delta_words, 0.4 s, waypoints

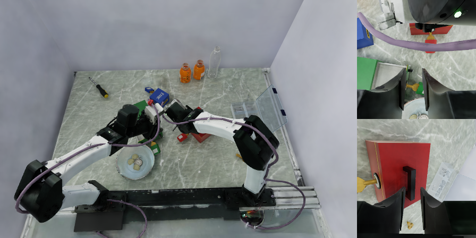R 97 852 512, 21 69 69, 55 -66 50, 24. L -79 793 445, 68 49 54, 62 0 -78, 27. Camera 952, 0 85 52, 100 0 0

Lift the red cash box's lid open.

R right 1 up 2 tipaway 0 close 1 L left 1 down 1 away 1 tipaway 0 close 1
